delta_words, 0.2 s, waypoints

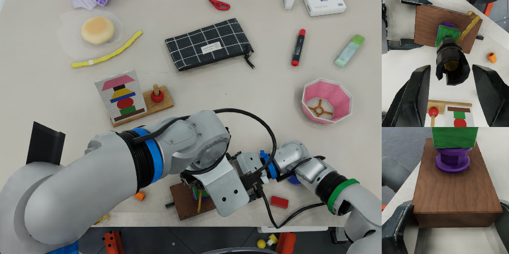R 62 652 168, -87 38 -31, -33 0 94, 70. L 17 515 156, 0 100 1, -85 0 -53, 41. Camera 671, 0 90 44, 100 0 0

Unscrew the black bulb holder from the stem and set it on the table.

R right 0 tipaway 0 close 13 L right 3 near 3 cw 32 tipleft 1 open 1
